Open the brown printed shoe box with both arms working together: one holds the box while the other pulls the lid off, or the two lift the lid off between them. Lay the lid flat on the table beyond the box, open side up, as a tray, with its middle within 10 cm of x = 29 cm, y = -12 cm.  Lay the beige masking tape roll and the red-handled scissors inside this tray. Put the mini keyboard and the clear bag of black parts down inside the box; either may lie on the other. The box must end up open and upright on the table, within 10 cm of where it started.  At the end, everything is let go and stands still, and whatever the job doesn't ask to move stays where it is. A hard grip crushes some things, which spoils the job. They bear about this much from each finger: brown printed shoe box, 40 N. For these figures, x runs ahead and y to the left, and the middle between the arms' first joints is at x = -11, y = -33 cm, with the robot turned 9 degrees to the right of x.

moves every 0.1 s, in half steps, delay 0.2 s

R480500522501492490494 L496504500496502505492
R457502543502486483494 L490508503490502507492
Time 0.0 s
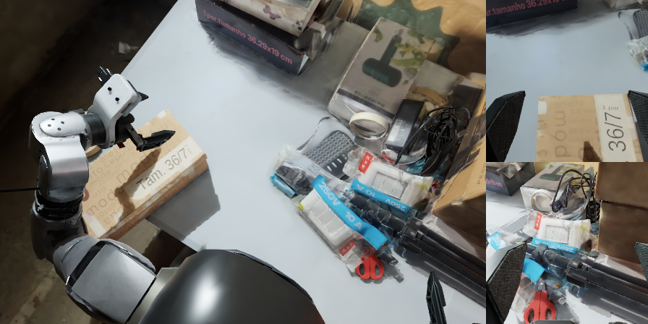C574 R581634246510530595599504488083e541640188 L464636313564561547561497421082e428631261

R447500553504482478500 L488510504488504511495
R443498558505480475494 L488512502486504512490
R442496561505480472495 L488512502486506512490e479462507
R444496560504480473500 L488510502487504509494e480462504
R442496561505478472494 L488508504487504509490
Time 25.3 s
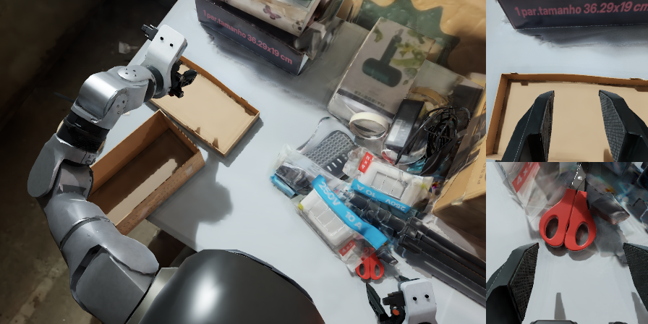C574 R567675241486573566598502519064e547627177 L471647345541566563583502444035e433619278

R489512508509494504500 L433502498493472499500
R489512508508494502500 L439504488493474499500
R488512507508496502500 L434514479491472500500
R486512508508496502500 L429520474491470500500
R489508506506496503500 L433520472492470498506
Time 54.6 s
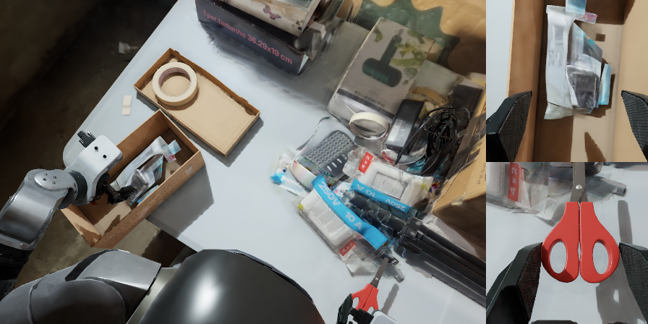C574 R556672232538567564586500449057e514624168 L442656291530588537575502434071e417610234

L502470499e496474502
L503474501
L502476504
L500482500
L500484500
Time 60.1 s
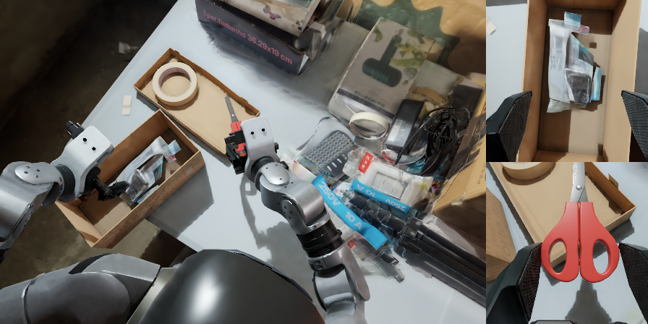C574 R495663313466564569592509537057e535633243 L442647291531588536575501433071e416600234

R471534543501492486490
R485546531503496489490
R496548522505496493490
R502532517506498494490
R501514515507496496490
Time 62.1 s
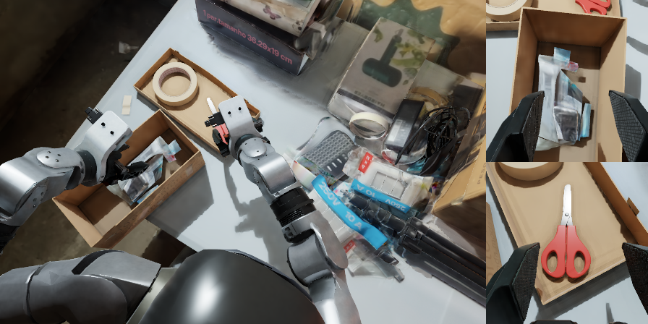C574 R493666320469570564590500543056e528624252 L455647300544581539575491434043e415603245

R560486477473496496483 L573508538499498473484
R566490476470496496490 L573506538499498473491
R569492472469498494483 L572508536499496473483
R572496468469500494484 L573510534501498472484
R571498467469500494491 L571512530501498472490e518534542
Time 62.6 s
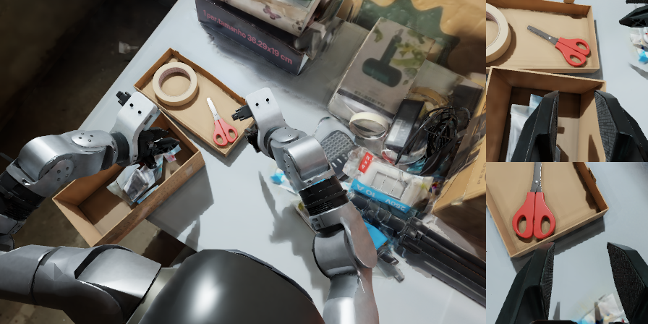C574 R508662316474583550590502544032e536617254 L470649309558570541573478435020e417608256

R569496463470502491492 L570516521498500479488e522540541
R573496458473506487492 L568522513496502484489
R577496457475506486495e525482496 L567530507494504489500
R550494471484504491500 L546524500494502494500
R548492472485504490493 L546526496493508504500
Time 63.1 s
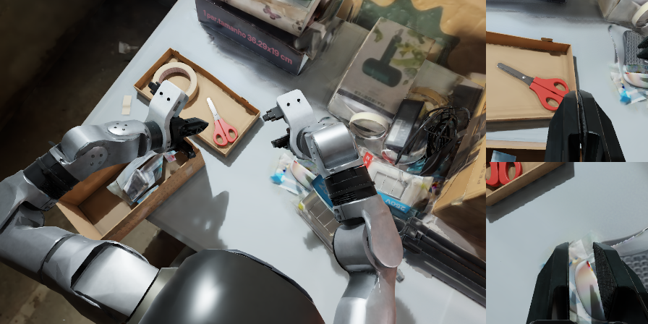C574 R524663307481593531591504541016e541611255 L485651315569559542569466436000e423614266

R556492465483504489493 L554524496493512508500
R572492457478506485500 L570528494491514509500
R549494469485504490500 L546530489490510510500
R548498467484504488500 L545532483491510512500
R557498463482504487500 L556532481491512512500
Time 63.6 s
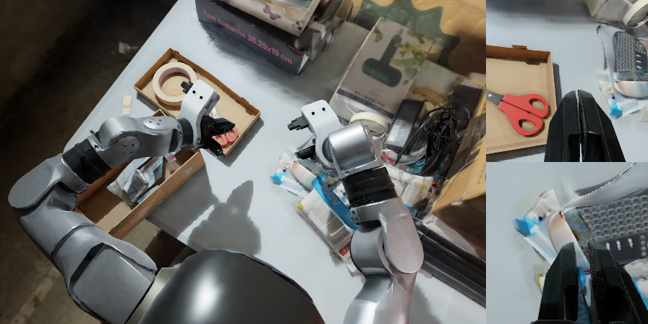C574 R536662299491598518592501539009e545608254 L497656316569563535566465434000e431621274

R571500455476506485500 L575532478491516509500
R565514460483504489491 L573538479491516512500e572536532
R556530465489504492491 L569538481491516514500e574532528
R546536471495504496500 L565534486494514514500
R529524482 L542520493499512512500
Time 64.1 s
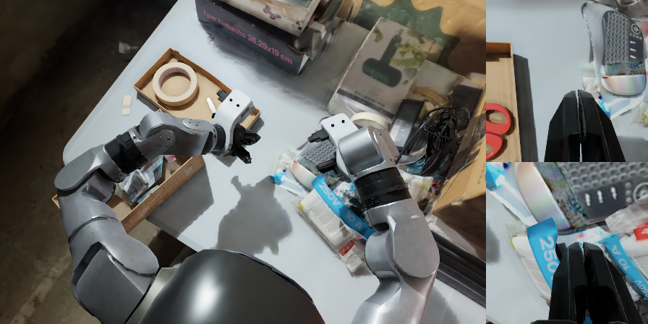C574 R548665291499600505593499537000e548606252 L512664311568570523562462432000e442627280

R516508496 L536514494500510509500
R508498502 L536508494501510506500
R505496502 L542504493499510503500
R505496502 L535504497502508504500
R505498502 L530500497503508501500
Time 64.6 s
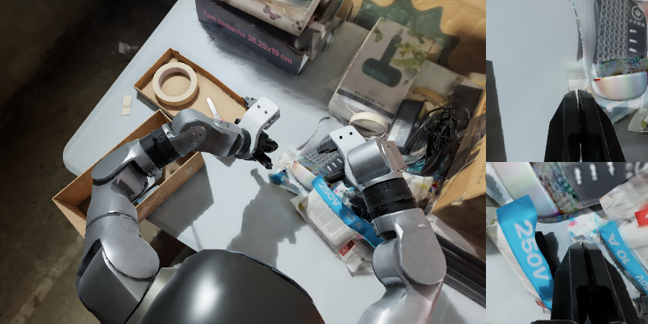C574 R551668288500600504593499537000e551608250 L519670309563576516561464430000e452630283

R505498502e504486500 L529494498503508501500
R505498502e503486501 L525490500504508500500
L527488499504508500500
L527490499504508500500
L527488499504508498500
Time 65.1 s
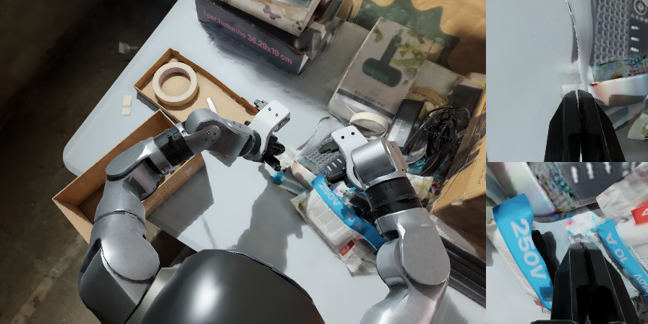C574 R551668288500600504593499536000e551607250 L523673309562578514561464429000e457631284

L522488499504506498500
L519484501505506497500
L517482502505506497500
L515480503507506496500
L517480502507506496500
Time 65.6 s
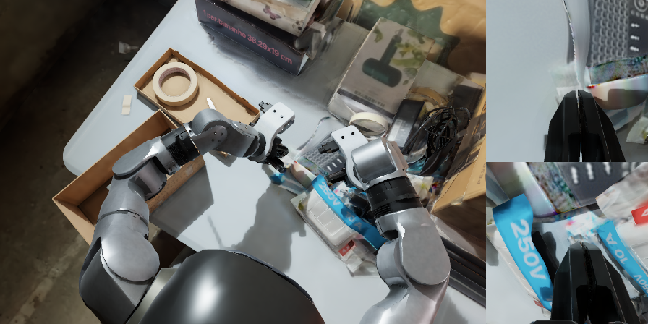C574 R551668288500600504593499536000e551607250 L524674308561578512561464429000e459631284

L517480502507506496500
L514484501505504497500
L509490500
L504494500
hold
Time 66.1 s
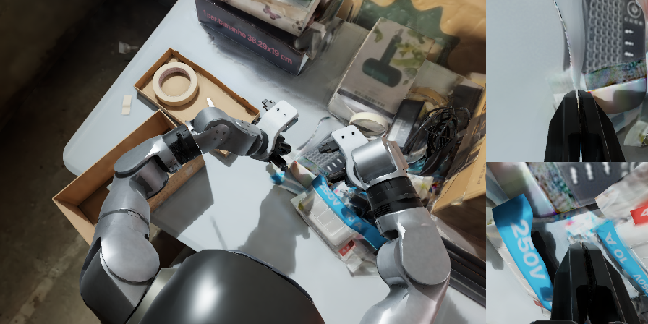C574 R551668288500600504593499536000e551607250 L526672309562577513559465427000e459630285

hold
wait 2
R502514504502500499500 L502510499
R503530505503502496500 L502518499
R504542507504502495500 L504526498
R502544508504502495500 L500532500
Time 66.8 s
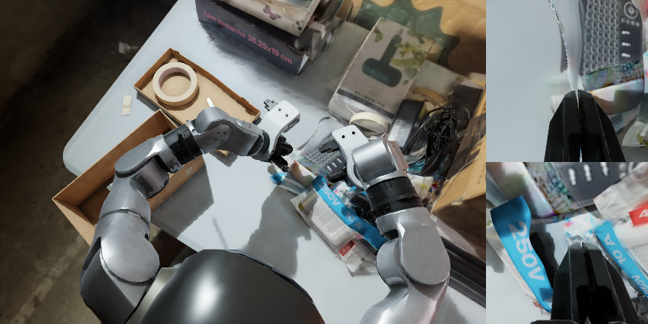C574 R552670289501600505593498536000e551608250 L527672308563577513558465426000e460630285

R505544509504502495500 L499536498
R505544509504502495500 L499536498
R508546507503502494500 L499536498
R510544506503502494500 L499536498
R503530505504504495500 L501526493
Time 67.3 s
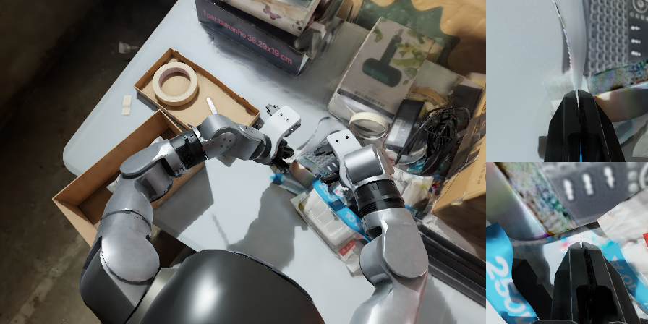C574 R552679291503600509594494533000e547613251 L528678308563577513558465426000e461632283

R498516505504506500500 L503516489
R483508511509514504500 L493508490498492501500
R475506516514520509500 L483506493498484501500
R467506520516522512500 L477502494497478499500
R463504524517522516500 L477496499498476496500
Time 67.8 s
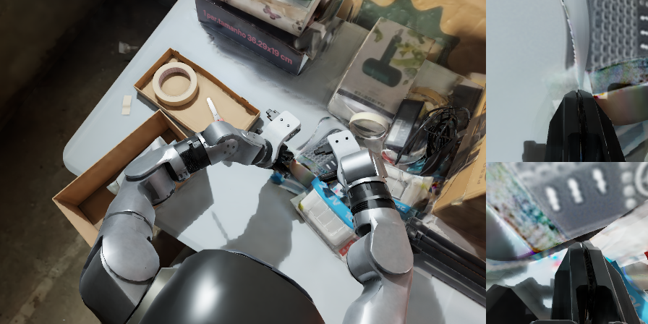C574 R553682293507599514596490524000e545616251 L527681307561578516561467428000e461634282

R464504526517522516500 L477496499498476496500
R463504529519522515500 L478496498498474496500
R461502532518520513500 L476496511499484498500
R457502534518518513500 L474496523499492498500
R458502532517518514500 L473500530
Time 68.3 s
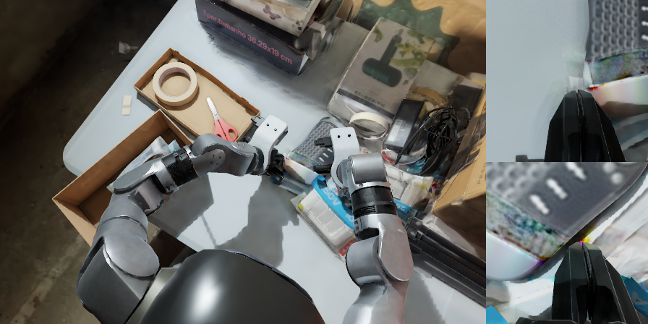C574 R549683299504596526600494505000e545618250 L522681307557578526573467440000e456637278

R460502531517520514500 L473500530
R459502529517520514500 L471502531497502499500
R457502530516520512500 L469502535
R459502529516518512500 L469504535
R459502529516518512500 L464506535
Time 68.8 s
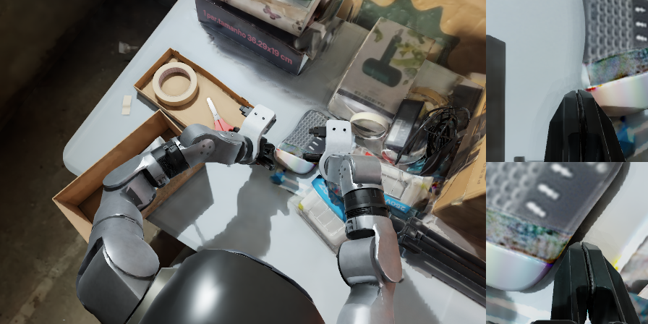C574 R544682306504593537599500489000e543621250 L517680314559577525572465440000e453634280

R470502521510512510500 L478506519
R478502510506504508500 L489506506
R487504500 L500506496
R487502500 L503506494
R489504497 L496504500
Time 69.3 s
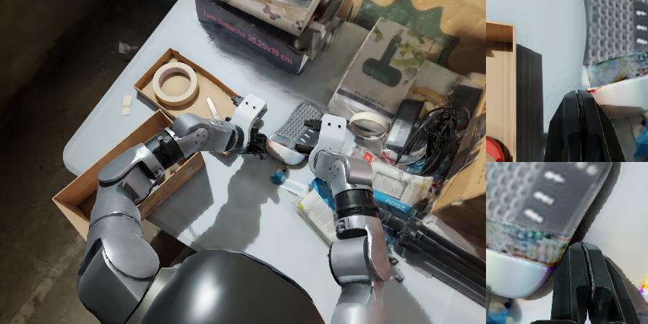C574 R540682310504590543598505480000e541622250 L513680318558577525572465440000e453632282

R493504495 L489502506
R492504493502500504500 L497496520
R494504492502502504500 L503492530500500500500
R494502494502504504500 L505492531e525494512
R494504494 L501502515e515502503
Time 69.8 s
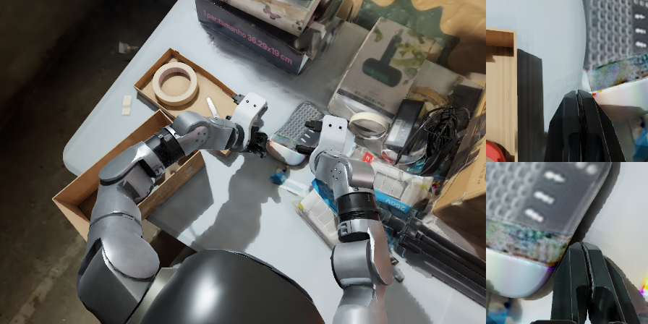C574 R540682309503590544598507480000e542624249 L514679321559576526571465439000e454631282

R494504494502502504500 L501500515497498499500
R494504494 L499496519
R495502496 L504496516
R495504496499502503500 L502498512
R495504496 L504500512
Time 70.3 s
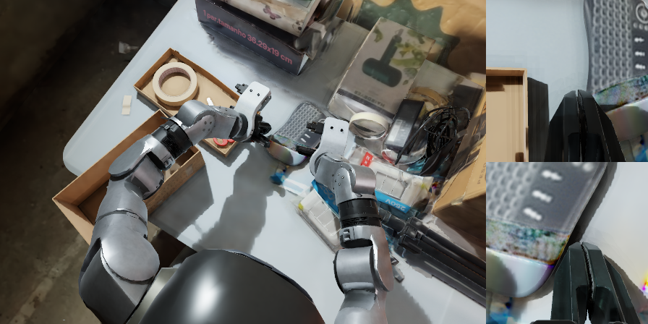C574 R540682309503589546597508478000e543626247 L516678324560576525571464440000e458630284

R495502496501502502500 L501500511
R495504496 L501500511
R495502496 L499502507
R498502496 L499504503
R498502496 L498504501
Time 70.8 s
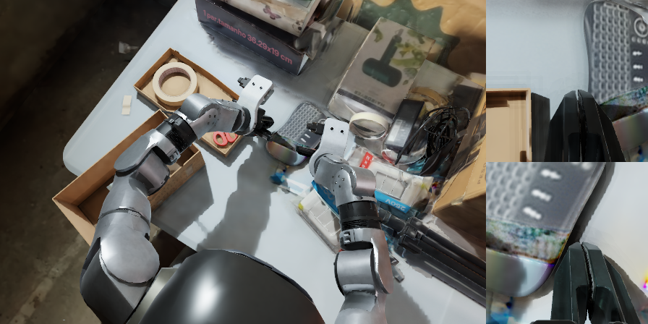C574 R540682309503588546597509476000e543626246 L517676327560576525571464440000e460629286

hold
hold
hold
hold
hold
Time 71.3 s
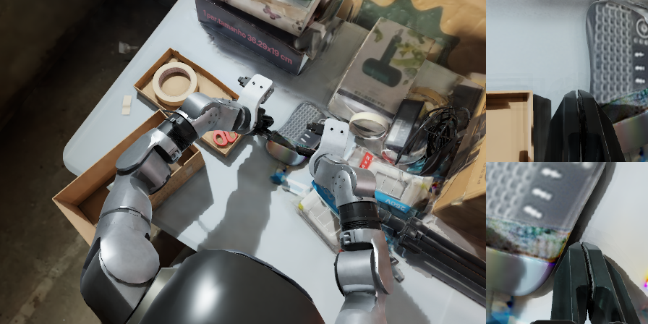C574 R540682309503589546597509476000e543627246 L517677327559577525572464440000e461629286

hold
R501500502503502501500 L505506502502498499500
R501500506505504502500 L510512501
R503498510507504501500 L514516504
R504498512508504498500 L510518506502498499500
R504498512510504497500 L511516508
R504496512510504497500 L508514507504498498500
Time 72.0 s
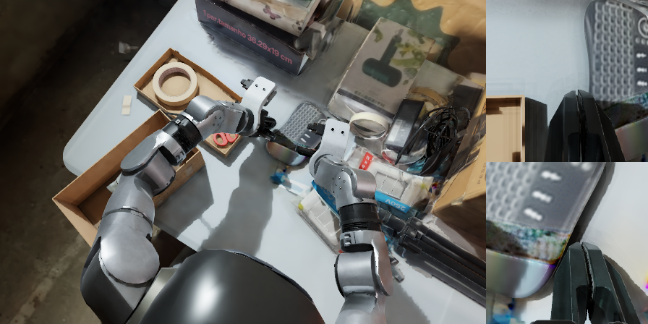C574 R540682309503587549596511475000e544627245 L519679327560576525572464441000e463629286

R504496512507502496500 L507512505
R503496510 L505506502
R502496508 L505504497
R499496507 L508500494
R498496508 L510500493
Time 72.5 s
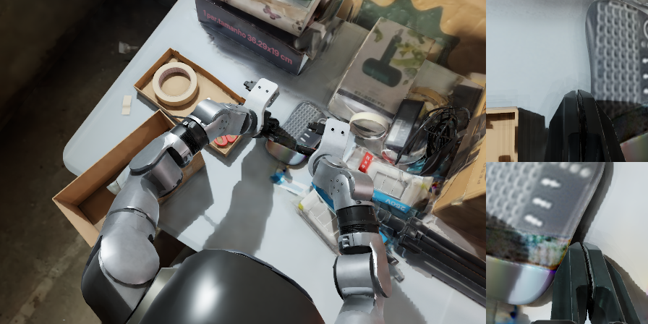C574 R540682310504586551596511474000e543628245 L520681328560575527572464441000e465630285

R499496510 L511500492
R500496509 L512500489
R500496509 L513500486
R499496507 L511500487
R499496507 L511500487
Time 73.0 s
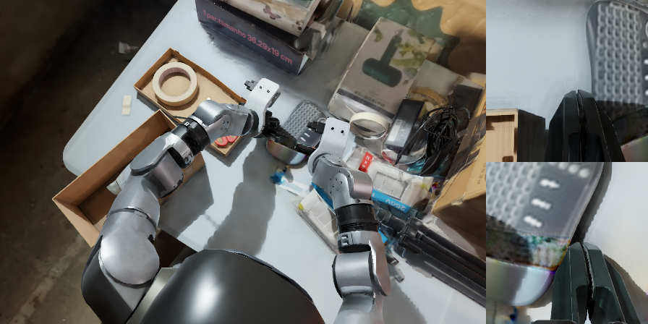C574 R540682311505586551596510473000e543628245 L520681328558576529573467441000e466630285

R499496507 L511500487497504495500
R499496507 L511500487495504496500
R498496505 L511502487496504497500
R498498505 L511502487
R497496506 L508500489
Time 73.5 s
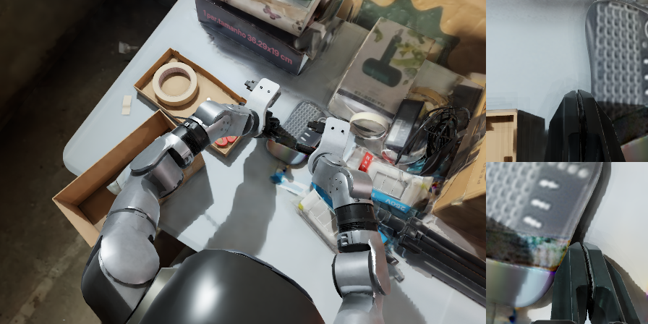C574 R540682311506586551596510473000e543628246 L521681328558576529573466441000e466630285

R498498505 L507500492
R496496505 L505500493
R496496505 L505500493
R496496505 L505500493
R494498506 L504500495
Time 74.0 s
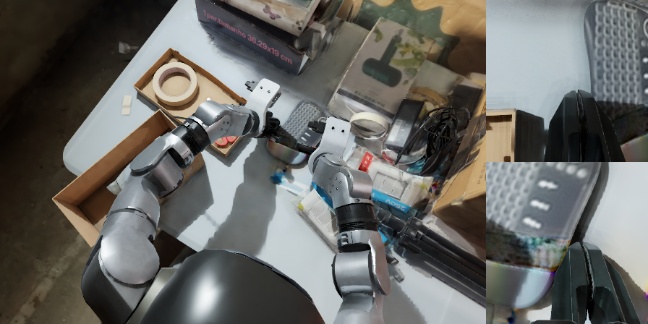C574 R541682311506586551596509472000e543627246 L521681328559576529573466441000e466630285

R494496506 L503500496
R493496504
R491498505
R491496505
R489496506
R489496506
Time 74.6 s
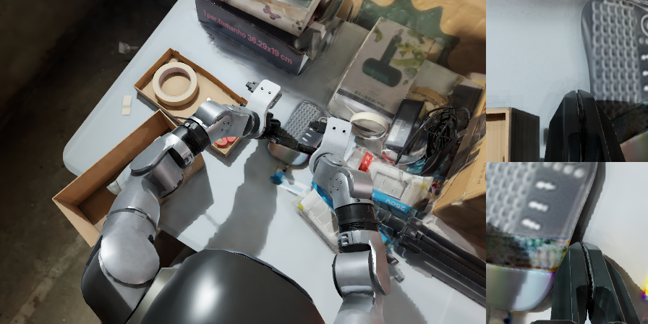C574 R541682311507586551596508472000e543627246 L521681327559576528573466440000e465630285

R491498505 L504500498501496497500
R491498505 L506498494501494497500
R491498505 L510496493499492498500
R491498505 L512496489498492496500
R491498505 L513488491497496495514
R488498504 L513482491495500491506
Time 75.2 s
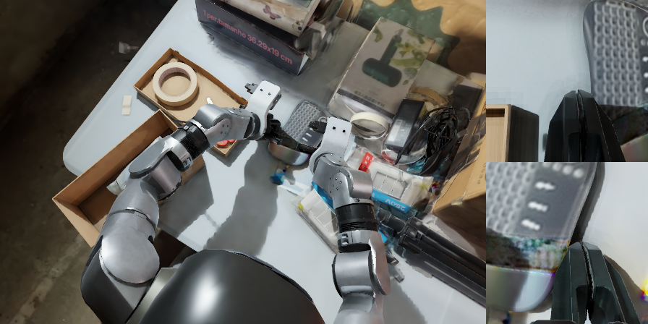C574 R542682311508586551596508472000e543627246 L521681327557576532576467444000e465631284

R487498505 L513476491494502489505
R482498505501496506500 L513468495495502487500
R482498505501496506500 L513466500497500486507
R481498503501496506500 L513466500497500486507
R481498503503496505500 L515468499497500486508
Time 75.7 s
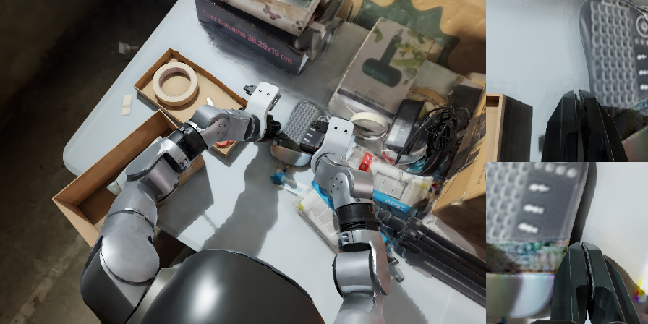C574 R543682311509586551595507471000e543627246 L521679326559575530575462446004e463632284

R480498504503496505500 L514468497496502484506
R480496504501496506500 L513470495494502485509
R478498505501496506500 L512472493494502485507
R478498505501496506500 L515474490492502486506
R476496506502496508500 L516476487492502486500
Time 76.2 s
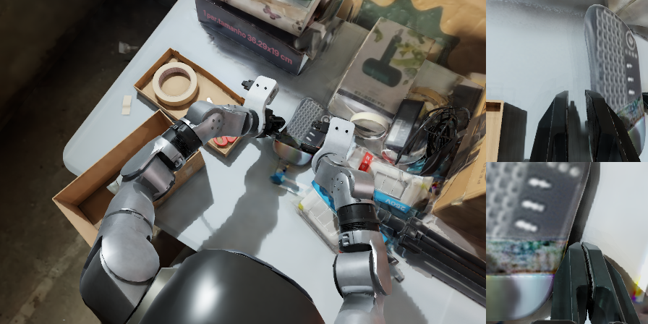C574 R543682311510585551595506471000e543627246 L522674327564570530573455448014e462631284

R475498504502494508500 L515480485492502489500
R475498504502494508500 L513484482492502489500
R475498504502494508500 L510490481491502491500
R475498504501494506500 L508492482490502494500
R475498504501494506500 L506496481490502494500
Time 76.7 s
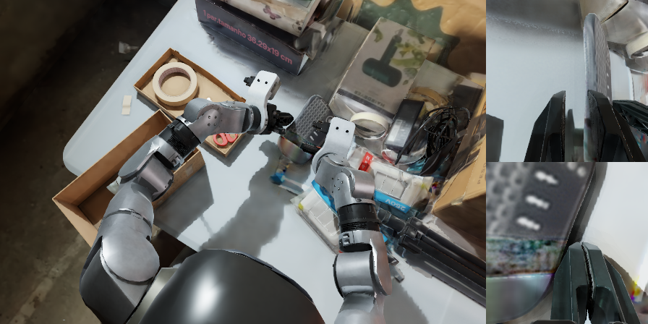C574 R544682311510586551595506470000e543627246 L526668326572563529567446450016e461632284

R476498506501494506500 L504500482490502494500
R476498506501496506500 L504502482490500494500
R478498505501496506500 L501506486489498497500
R478496505503496505500 L498508488490498499500
R477498503503496505500 L494510489491498500500
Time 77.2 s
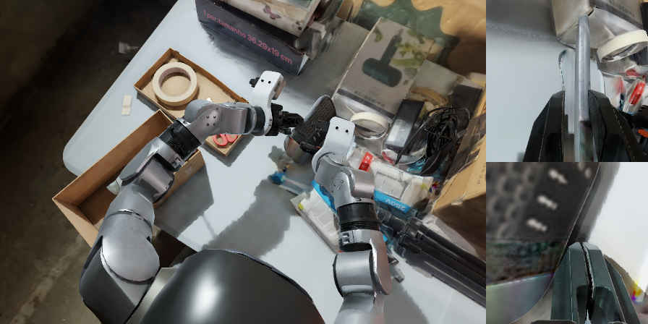C574 R543682311510586551595507471000e543627246 L531663322580555524559435452017e461633283

R478496505503496505500 L491514491490496499505
R480496504501496506500 L490514494487494498505
R481498503501496506500 L496510493487496493505
R488498502 L496506497489496492500
R499498503 L492500511490494490507
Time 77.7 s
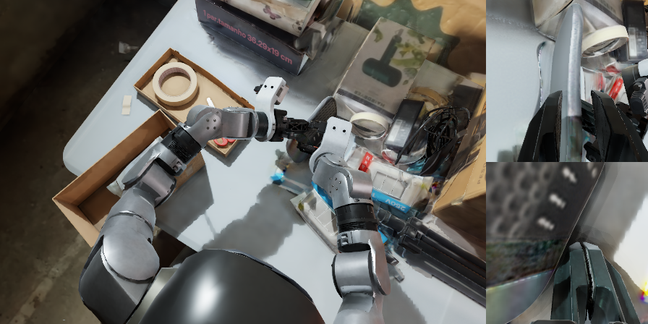C574 R540682311507585551596509473000e543628246 L533663317584551518554427458023e462634282

L491500512489494488506
L489502513486494487510
L487500514488496486508
R503498501 L488500516488496486511
R504498500 L489498517490496485507
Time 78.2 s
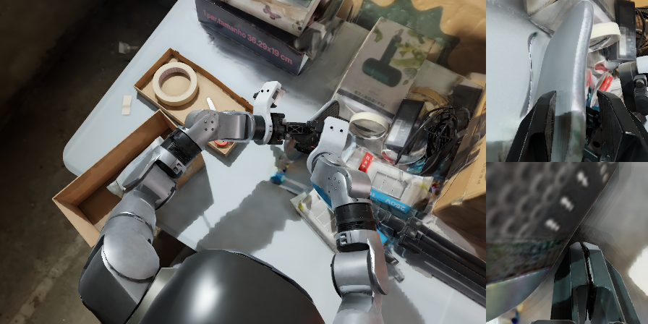C574 R539682311505585552596511473000e542628246 L533664317589544514546418466034e462635281

R507498501 L490496519494496492500
R504498500 L492496518
R504498500 L492504518510494510500
L493510517518494520500
L497516515523494526492
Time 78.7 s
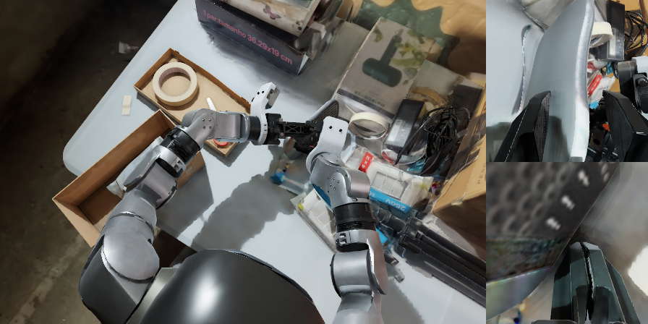C574 R539682312506585552596510473000e542628246 L533664316592538511540413471040e462635281

L497522511525496530492
L494526510525496530490
L490528515523496531494
L489532513522496532492
L488534511522496533494e511508492
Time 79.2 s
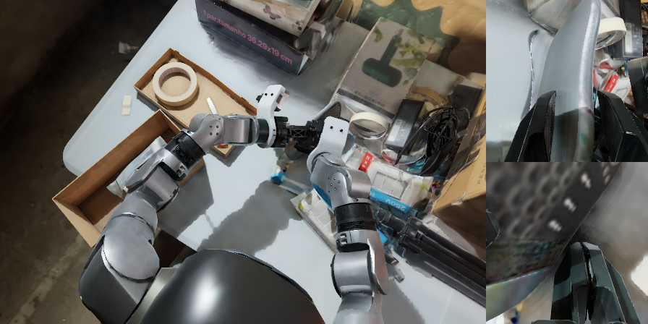C574 R540682311506585552596510473000e543628246 L535666316585549517552425459029e463636280

L490524510517494527484e510508493
L489516508510494519485
L491512500502496512476
R493498504 L496504497502498508480
R491498505 L498502496500500504481
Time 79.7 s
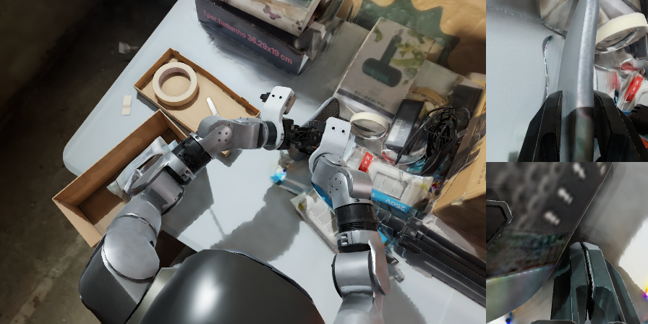C574 R541682311507586551596508472000e543628246 L535668317578557525562436454020e465637279

R491498505 L498500496499500503482
R493498504 L487490500498502501483
R492498502 L477478503
R494498501 L472466504
R496498502 L471456509501500497485
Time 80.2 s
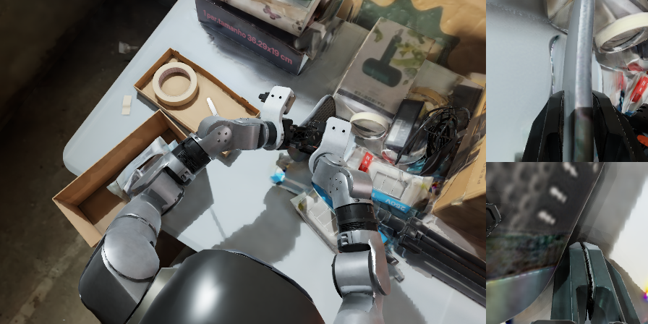C574 R541682311507586551596509472000e543628246 L533668317576560525564439454016e464637279

L486462508502500495487
L497472506502500495488
L499484507503500496488
L501486506
L501486506
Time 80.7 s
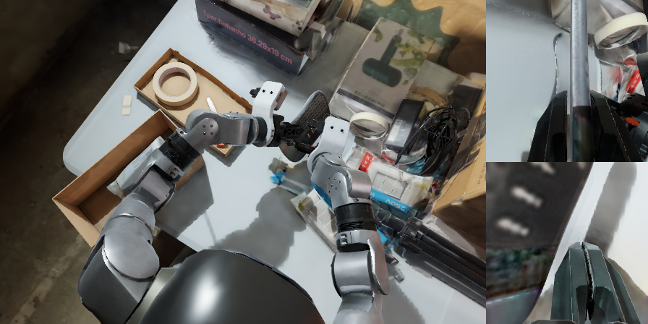C574 R540682311506585552596510473000e543628246 L529664317576561524564438454013e461636280

L499488507
L501488506
L501490506
L501492506
L501494506
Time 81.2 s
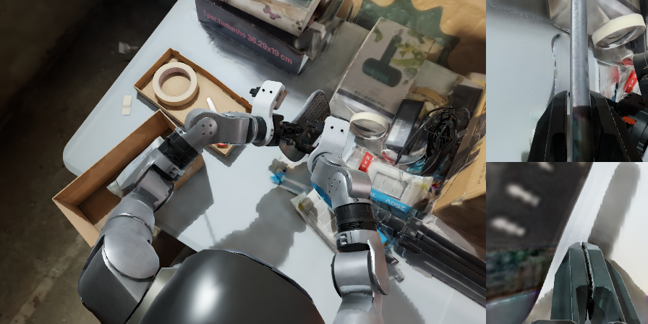C574 R540682311506585552596510473000e543628246 L529663317577560524563438453013e460636280

L500498504
hold
hold
L473486496504500498490
L449470489507502496490
R504502500 L434458483511506494490
